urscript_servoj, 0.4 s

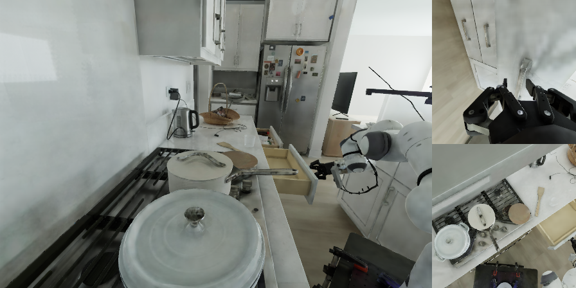R joints -62 69 -8 -63 83 114 -51, 492 -633 -159, 86 18 -47, 40 30 86, 44. Camera 196 586 426, 63 -69 -35, -73 -68 3
servoj([-1.0753, 1.2015, -0.1363, -1.1046, 1.4424, 1.9965, -0.8816])
rq_move(126)

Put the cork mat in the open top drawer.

servoj([-1.0942, 1.0816, -0.1669, -1.2482, 1.4414, 1.9518, -0.9164])
